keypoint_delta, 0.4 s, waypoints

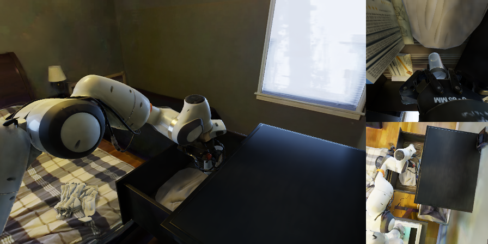R 110 571 778, 21 94 26, -78 0 62, 45. Camera 438, 0 44 90, 100 1 0

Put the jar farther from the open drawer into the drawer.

R501506500469500526532499475
